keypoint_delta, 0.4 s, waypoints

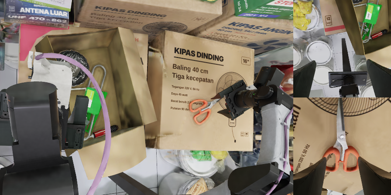R 584 775 68, 11 99 8, 49 1 -87, 53. L -2 550 2, 4 88 47, 100 -1 -6, 87. Camera 851, 36 93 10, 93 -36 0

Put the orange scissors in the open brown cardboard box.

R506555504507499501501500508
